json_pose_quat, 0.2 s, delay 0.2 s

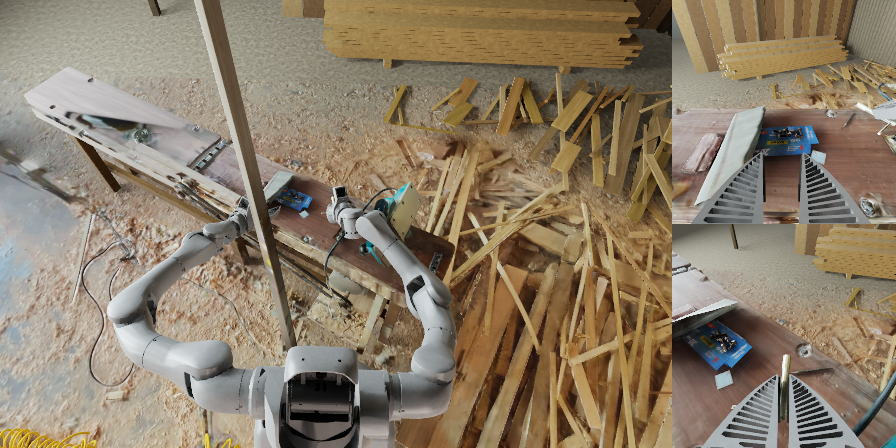R 755 -14 98, 70 18 -69, 26 -97 0, 9. L 726 220 119, 76 -39 -53, -46 -89 0, 41. Camera -161 -19 1346, 55 0 -83, 2 -100 2
{"right": {"position": [0.755, -0.014, 0.098], "rotation": [0.048, -0.913, -0.119, -0.388], "gripper": 0.009}, "left": {"position": [0.726, 0.220, 0.119], "rotation": [0.115, 0.849, -0.207, 0.473], "gripper": 0.041}}

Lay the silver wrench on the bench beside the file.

{"right": {"position": [0.775, 0.012, 0.062], "rotation": [0.048, -0.913, -0.129, -0.383], "gripper": 0.000}, "left": {"gripper": 0.042}}
